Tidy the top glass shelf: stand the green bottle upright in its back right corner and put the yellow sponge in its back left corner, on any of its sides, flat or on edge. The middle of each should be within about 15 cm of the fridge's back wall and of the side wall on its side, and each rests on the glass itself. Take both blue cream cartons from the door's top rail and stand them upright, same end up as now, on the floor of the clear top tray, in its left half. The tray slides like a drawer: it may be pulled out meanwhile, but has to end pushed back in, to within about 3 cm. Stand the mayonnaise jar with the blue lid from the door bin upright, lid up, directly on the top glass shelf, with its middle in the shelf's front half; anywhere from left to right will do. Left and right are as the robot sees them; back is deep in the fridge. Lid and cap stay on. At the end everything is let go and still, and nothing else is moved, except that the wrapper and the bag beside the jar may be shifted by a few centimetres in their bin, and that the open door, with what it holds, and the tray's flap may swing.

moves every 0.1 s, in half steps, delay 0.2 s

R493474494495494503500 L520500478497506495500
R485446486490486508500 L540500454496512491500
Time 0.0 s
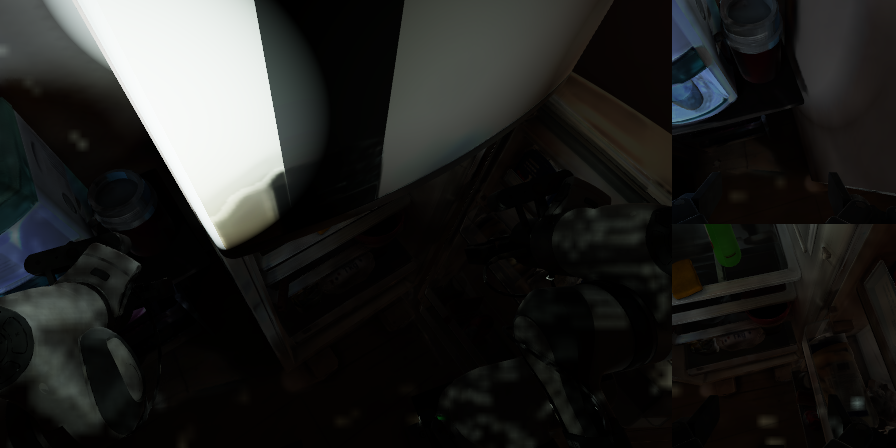C560 R566673339486588546594498533089e593659199 L412674314487588545595498531089e480623178

R485446486490486508500 L540498454496514491500
R481426485485480511500 L555492445499518489500
R481416485481476512500 L568490441499520487500
R483408486478472513500e529396550 L578492435498522485500
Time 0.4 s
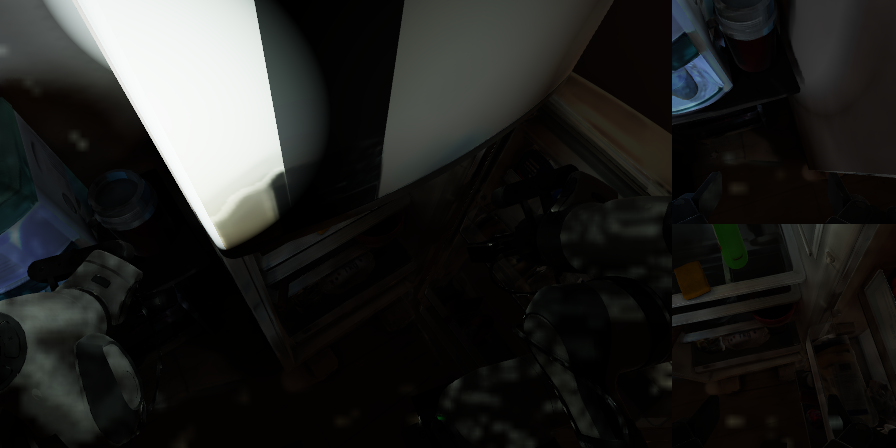C560 R565668338483588544593500536089e595656200 L415675309490590542596497529089e480626176

R490398491476470513500e528386561 L587494433498524485500
R497394497476470513500 L591496432498524485500
R501392502476470513500 L594496435498524485500
R501418506481476510500 L572498452499518489500
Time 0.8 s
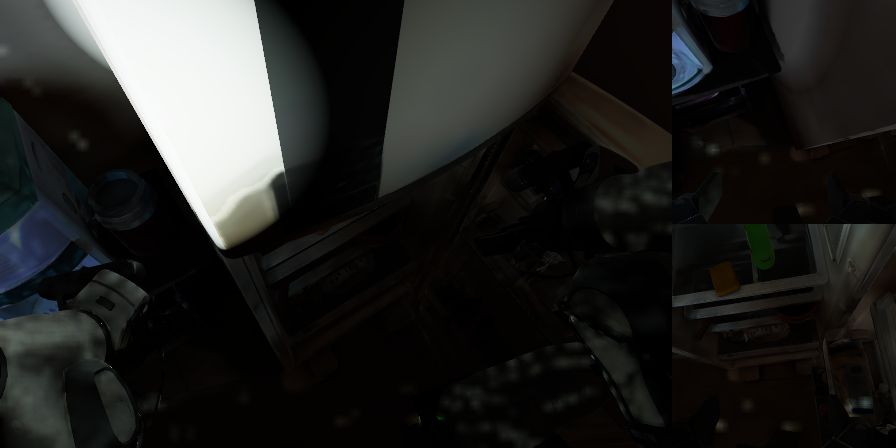C560 R563657335474590535589508545089e600647205 L424674300500592538597492521089e481634170

R507418512481476510500 L575500457499516489500
R515416514481474512500 L581502456497516489500
R523406516480472514500 L592502453495516488500
R519422515483478512500 L573500464498512493500
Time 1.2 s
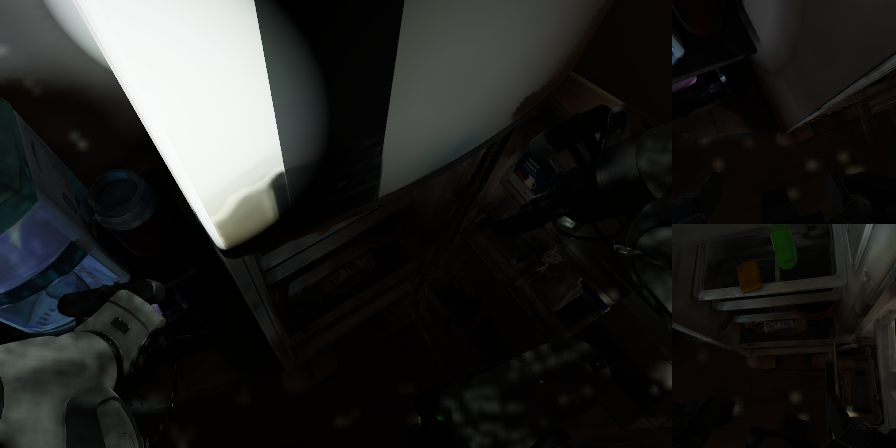C560 R564645336466591525583517553089e605635214 L434674292508593535598487514089e480643165

R525424523483478512500 L579500470498510493500e503556478
R531424526481476512500 L587502474498506491500e505556481
R540416530480474516500 L599504473496506491500
R533430527483480512500 L578504478497502495500
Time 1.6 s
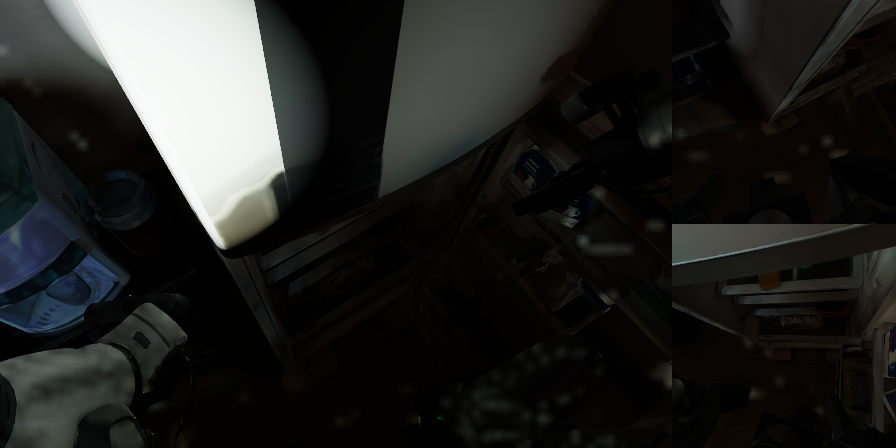C560 R567635338459590514576526559089e608626223 L445673287515594532598482507089e480649162

R537432534483480512500 L580506487498500493500
R543432535480478514500 L588506493498498491500
R554426540478476515500 L601508498499498489500
R543438535483482512500 L579506497498498493500
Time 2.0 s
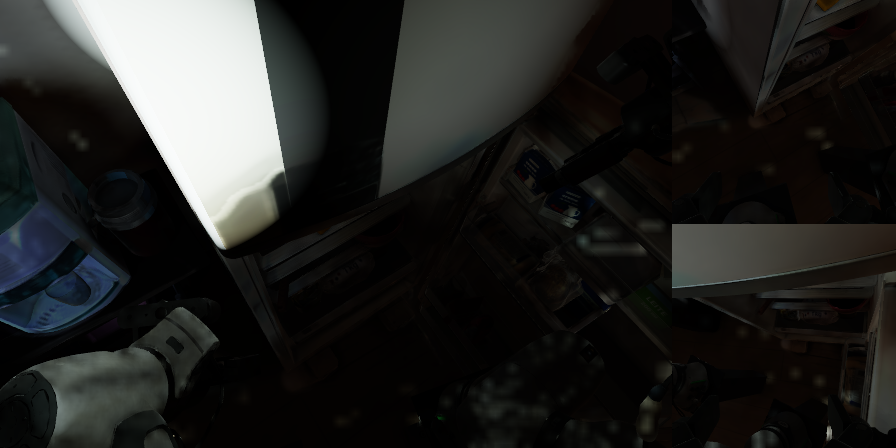C560 R573627341453588503569535563089e611618235 L456674285519594530598479505089e481653161

R545440542481482510500 L579506505499494494500
R549440543479482509500 L583506516500492492500
R558436547477480511500 L593508525500488490500
R546446540484484508500 L569508521502490492500
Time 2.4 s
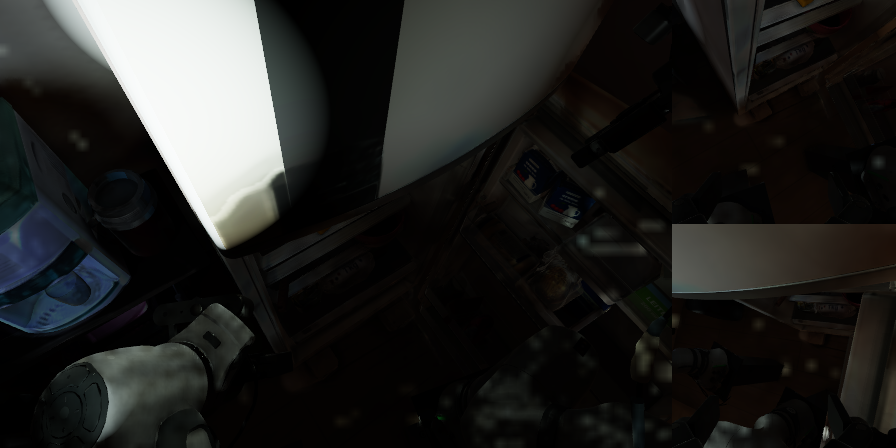C560 R581621346447584490561546564089e613612249 L468674286522593529597475506089e479655160

R549446545482484508500 L567508531504490491500
R553444544480484505500 L570508542507488489500
R560442548478484507500 L582510551507488489500
R546450540485488502500 L561510538504490493500e476480498
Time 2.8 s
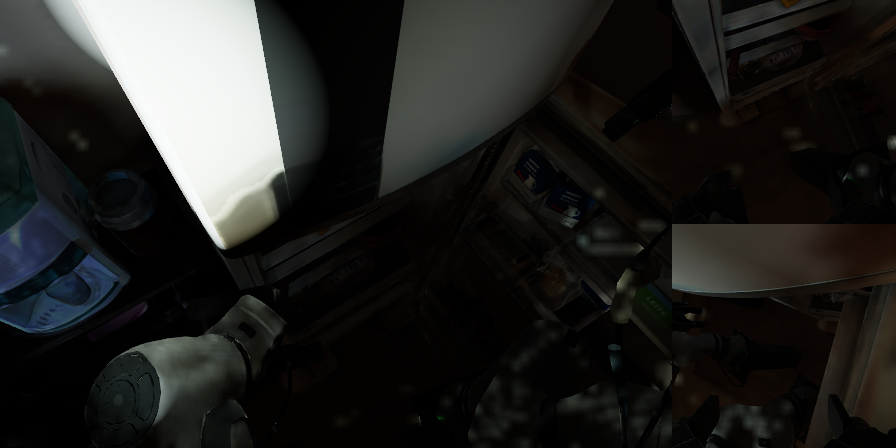C560 R589616351444579476553557563089e612607266 L479675290525592530595471510089e480656160

R524458527494492499500 L539508524501494494500e472478497
R508462508500494498500 L546508532502496492500
R505468497 L562512548505496489500
R505476495 L576518560507496489500
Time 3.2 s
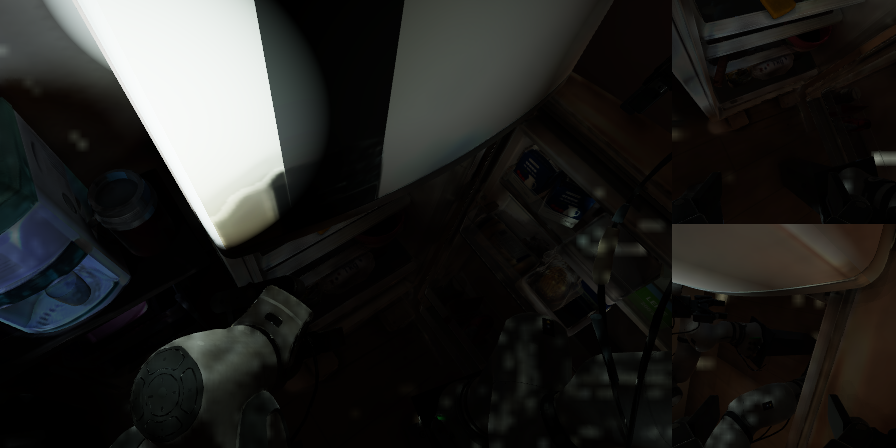C560 R595612357443575465548564560089e611606285 L486676295526590534594468512089e479655160

R505482497 L558518547504496493500
R503486497 L555520551506498493500
R500490498 L557522559508500492500e483442518
R498494500 L565526570513502491500e484432525
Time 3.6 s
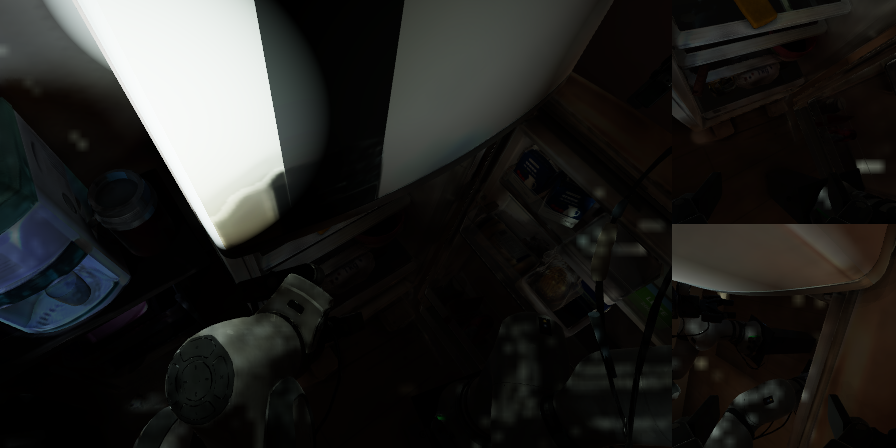C560 R596610357444575466549563560089e610606287 L494677301529588538593464512089e478652161

L553524552508504492500
L548530555512510495500
L546532565516512496500
L547540576521516497500
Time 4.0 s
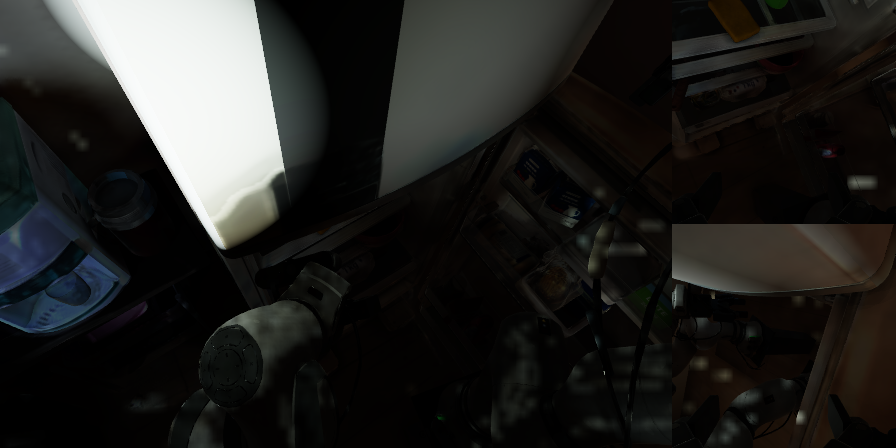C560 R596609357444575466548563561089e609605287 L502680311532584544591460510089e478644163

L537536559515512499500
L532540562516514502500e510428552
L530540569520518503500e513418563
L530540578526520504500
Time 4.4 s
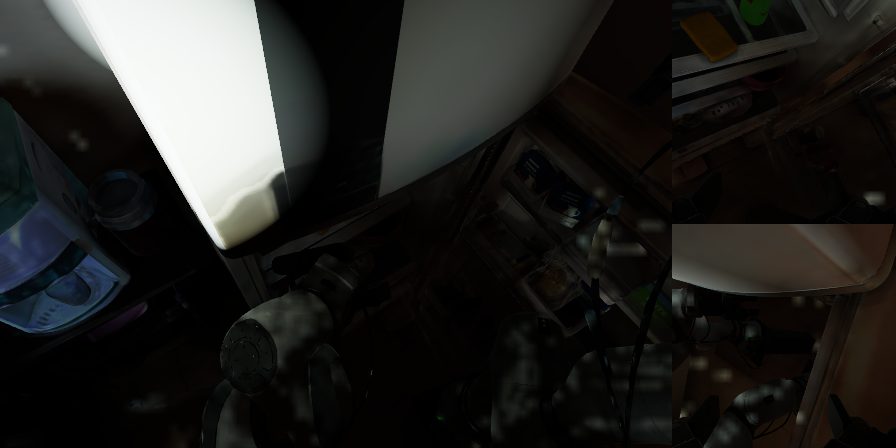C560 R595609357444576466548563561089e609605288 L507684320535579550591459501089e478636168

L524548586527520507500
L521550592531520510500
L519544583524518510500
L516544586526518513500
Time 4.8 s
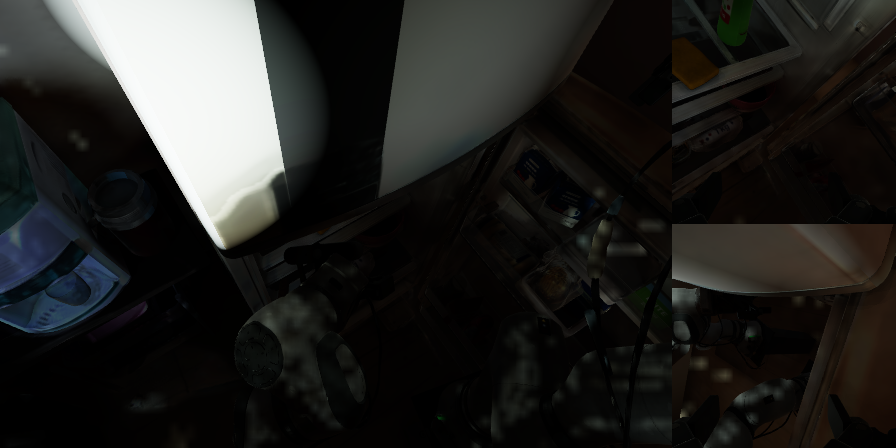C560 R596609357444576466548563561089e609605288 L510690330539572557591461487089e480626176

L512544594528518513500
L510536583526516513500
L508540586525514514500
L504538592527512515500
